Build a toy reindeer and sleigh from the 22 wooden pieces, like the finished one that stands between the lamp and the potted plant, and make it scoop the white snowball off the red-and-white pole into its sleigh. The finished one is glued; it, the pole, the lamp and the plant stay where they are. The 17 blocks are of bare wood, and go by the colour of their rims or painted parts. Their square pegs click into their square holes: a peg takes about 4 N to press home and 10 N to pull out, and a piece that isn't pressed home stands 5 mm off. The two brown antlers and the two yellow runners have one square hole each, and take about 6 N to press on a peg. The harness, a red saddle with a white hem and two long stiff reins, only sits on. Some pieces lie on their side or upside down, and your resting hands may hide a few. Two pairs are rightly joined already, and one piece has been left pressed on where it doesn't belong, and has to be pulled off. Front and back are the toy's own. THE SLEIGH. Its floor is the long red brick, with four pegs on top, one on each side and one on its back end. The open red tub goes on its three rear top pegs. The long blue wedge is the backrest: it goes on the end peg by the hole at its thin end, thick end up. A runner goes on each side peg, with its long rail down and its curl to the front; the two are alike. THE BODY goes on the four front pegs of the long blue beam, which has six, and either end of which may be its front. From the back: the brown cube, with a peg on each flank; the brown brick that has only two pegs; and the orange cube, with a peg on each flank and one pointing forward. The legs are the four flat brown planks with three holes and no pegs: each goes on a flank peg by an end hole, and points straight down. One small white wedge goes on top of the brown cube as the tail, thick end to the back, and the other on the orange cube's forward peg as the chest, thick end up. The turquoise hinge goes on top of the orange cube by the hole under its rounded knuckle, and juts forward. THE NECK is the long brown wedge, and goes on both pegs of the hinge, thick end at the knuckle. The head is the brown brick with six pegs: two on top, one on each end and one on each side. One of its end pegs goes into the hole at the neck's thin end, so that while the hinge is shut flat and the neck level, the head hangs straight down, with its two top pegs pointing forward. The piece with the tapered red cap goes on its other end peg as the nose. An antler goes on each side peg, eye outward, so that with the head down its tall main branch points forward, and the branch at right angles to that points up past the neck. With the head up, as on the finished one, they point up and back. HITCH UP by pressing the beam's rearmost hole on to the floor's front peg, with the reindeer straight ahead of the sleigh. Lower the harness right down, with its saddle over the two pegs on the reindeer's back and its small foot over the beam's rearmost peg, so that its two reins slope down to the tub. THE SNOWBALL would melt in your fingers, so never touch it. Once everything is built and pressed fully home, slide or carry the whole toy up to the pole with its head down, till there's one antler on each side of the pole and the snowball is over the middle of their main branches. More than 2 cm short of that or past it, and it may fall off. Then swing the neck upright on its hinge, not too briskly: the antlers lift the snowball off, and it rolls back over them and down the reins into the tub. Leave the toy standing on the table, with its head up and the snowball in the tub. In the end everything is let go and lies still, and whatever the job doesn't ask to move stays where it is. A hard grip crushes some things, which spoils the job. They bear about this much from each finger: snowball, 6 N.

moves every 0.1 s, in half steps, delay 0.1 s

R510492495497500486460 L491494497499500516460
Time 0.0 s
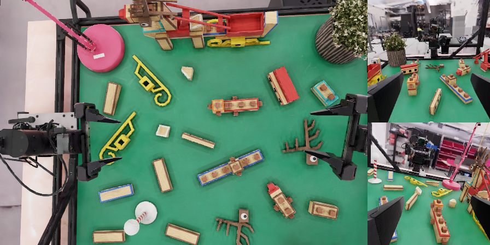C583 R552658247400505503501477597079 L448656239600499503503509400079

R518484492493502472460 L481486494498500528460
R531474488489502457460 L471476490497502544460
R536470487487502450468 L464476489496500554468
R543464483485502443480 L458468486495500561480
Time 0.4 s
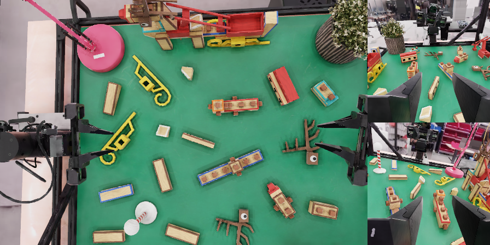C583 R556654245404526502498482598028 L443653238598521501500508400029

R546466483483504436492 L456470486497500565492
R549460483482504434500 L454466488497500568500
R550460481483504436500 L454466485495500570500
R546462480484502438500 L457466485495500564500
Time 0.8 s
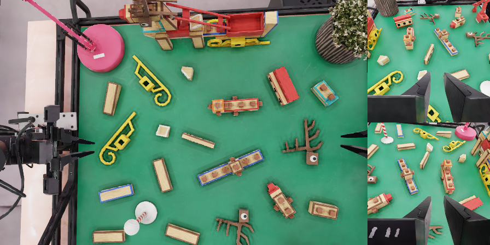C583 R565646242424565499495496600014 L434646235578562501496505400015

R543466483485502443500 L458470486495502558500
R533472485487502452500 L466476490496502548500
R529476486490500461500 L471480490497500541500
R517486494495502479500 L484490494499500521500
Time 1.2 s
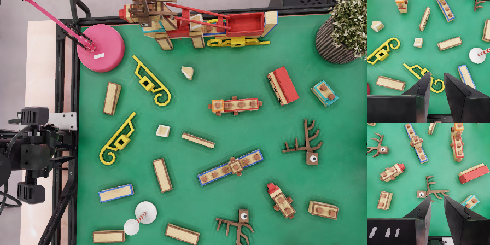C583 R573639239453588493497506600014 L426640233549587498494501400015

R506496497498500493500 L496496499499500507500
hold
hold
hold
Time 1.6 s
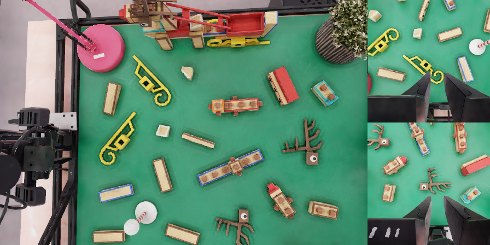C583 R574638238458590492498508600014 L425640232542591498495500400015

hold
hold
R472488501500500500535 L528488496501500499535
R445474501500500503535 L556476492500500497535
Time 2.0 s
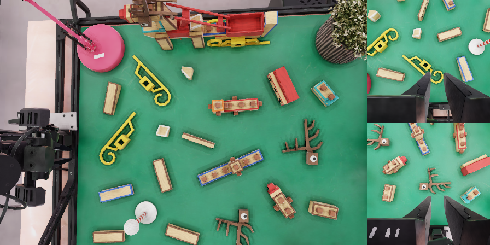C583 R574638239458591492498508600020 L425639232543590497494500400021

R412460500500500506524 L587460488500500494523
R397454500500500506505 L604454488500498494505
R388450500 L611450486
R388450500500500503500 L613454485500500497500
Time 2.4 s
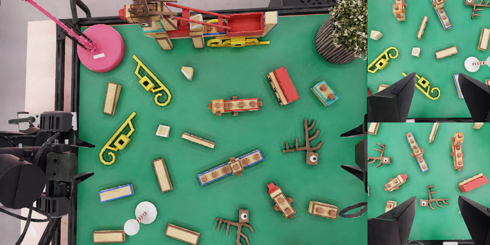C583 R555631239457590492498508600049 L443632229545589498495500400049

R407456501499500504500 L594456487
R422466501 L577464490500500497500
R459480500 L542480496
R487494499 L513494498
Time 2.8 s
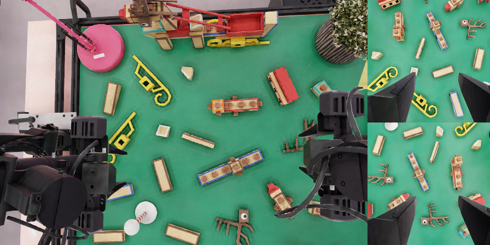C583 R537623239456590492498508600049 L462624227546589498495500400049

hold
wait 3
R498516479499500499500
R498534458496502496500
R503556435493504490500
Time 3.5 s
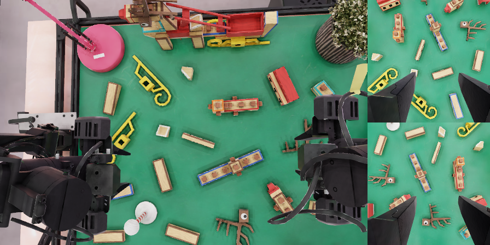C583 R537625236457590491497509600049 L462625227546589498495500400049

R507568425492506488500
R518578416494506489500
R525582414495506487500
R537588417497506489500
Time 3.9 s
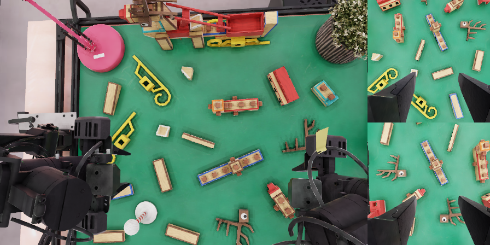C583 R540639220464593489502513599049 L462625227546589498495500400049

R542590422497508489500
R553592429500508489500
R560590436501508490500
R567592445503506491500
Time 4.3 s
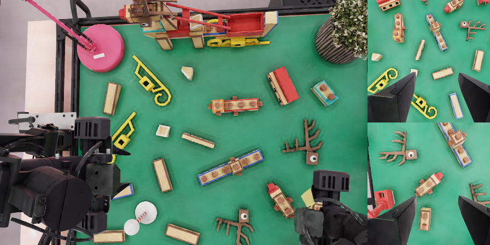C583 R549657205471595490508513599049 L462625227546589498495500400049

R569592452503506494500
R574592465504508496500
R574590473506508497500
R567582486504506498500
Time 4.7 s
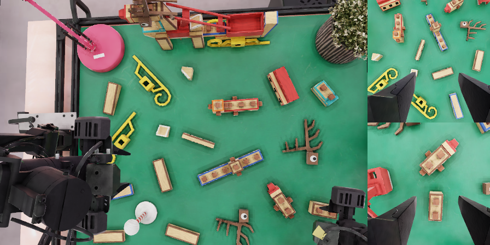C583 R564676197474596494513510599049 L462625227546589498495500400049

R556574495
R540562501503502500500
R528552505
R513528504
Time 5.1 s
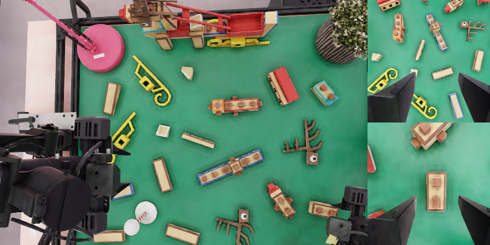C583 R574689196474597496515508599049 L462625227546589498495500400049

R504510501
hold
hold
hold
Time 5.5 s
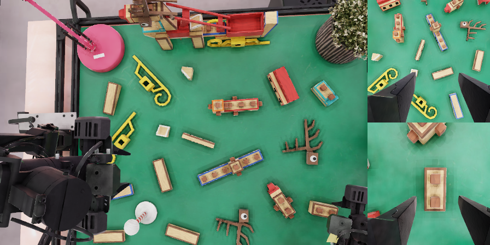C583 R575691196474596497516508598049 L462625227546589498495500400049

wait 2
R497516500500504500500
R491532497
R490540499
R489538500
R493532502
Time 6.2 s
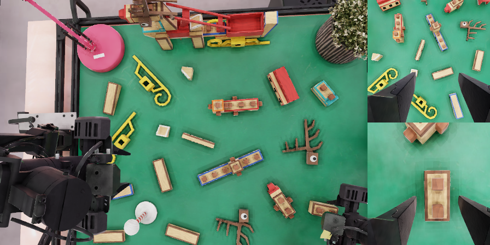C583 R573697196474596497517508598049 L462625227546589498495500400049

R494524500
R497514500
R499508501
R500504500500500500467
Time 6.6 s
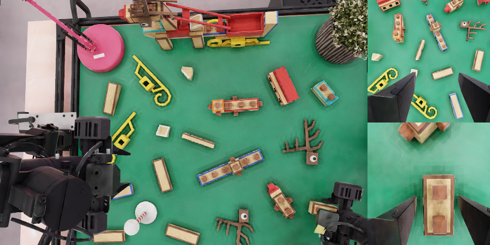C583 R572701196474596497517507598049 L462625227546589498495500400049

R500502500500500500467
R500502500500500500478
R500502500500500500486
R500500500500500500486
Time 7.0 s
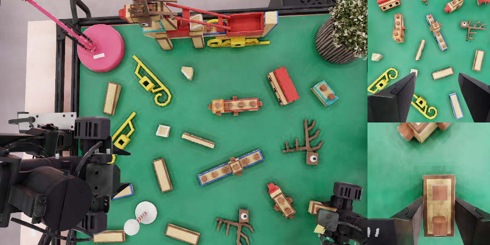C583 R572702196474596497517508598031 L462625227546589498495500400049

R500500500500500500486
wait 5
R500472500 L509520505506514505500
R500444500 L516538512510528512500
R487418496500496500490 L522562520516546521500
R474408492500494497490 L525574523516556523500
R430426487500482494490 L524586530514564524500
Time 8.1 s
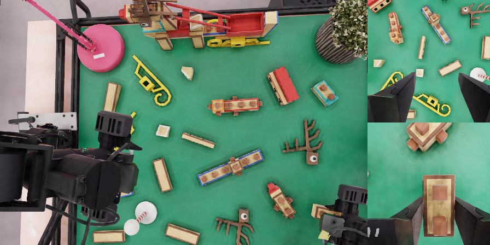C583 R571690196474597497516507598031 L464633230537593496473507404049

R395450487501472493490 L521588533509568525500
R374466498501466496490 L515592533504570523500
R373472507500468497490 L510594534498570520500
R374480524499470499490 L504594534494570516500
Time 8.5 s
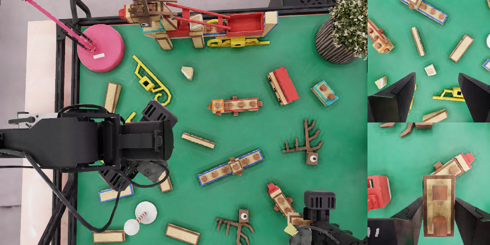C583 R550681194479598493498507600031 L467651238518598487431503428049

R375484534499470501490 L501590534489570512500
R379492548500472503490 L494590533482568508500
R382498557499472504490 L488590530479566505500
R392512566500474506490 L483590528476564499500
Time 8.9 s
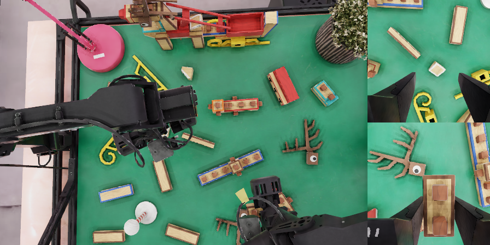C583 R525679201481597488479508597031 L466669246501596473406492467049

R398520572500476506490 L481588523473562494500
R416536564500480506490 L479578516473554491500
R433544558500482506490 L478570512474546490500
R460552537502488504490 L480558504478534491500
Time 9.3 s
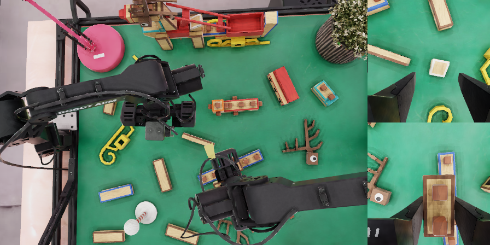C583 R506685215480597484464507593031 L463685252491590458401494508049

R481552521500494503490 L484552496483524492500
R495530506 L490530496491512495500
R499510501 L496510499
hold
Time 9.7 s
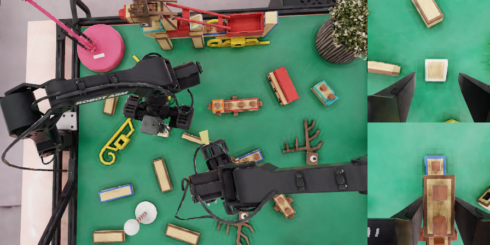C583 R503693219479596483460507591031 L460694253489586451403501523049

hold
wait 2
R501504501
R504506504500498500490
R506506503
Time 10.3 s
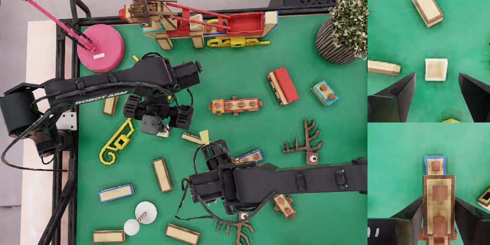C583 R503693219479596483460507591031 L460694253490586451403501523049

R503504503
R500502500
R500504500
hold
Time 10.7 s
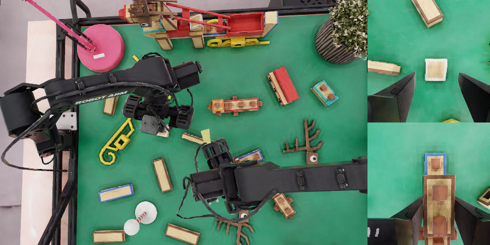C583 R503694219479596483459507591031 L460694253489586451403501523049

R501504501
R501506501
R501508499
R500508500
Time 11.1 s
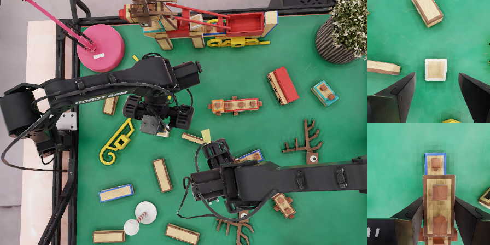C583 R503694219479596483459507591031 L460694253489586451403501523049

R500508500
R501510501
R501510499
R501512501
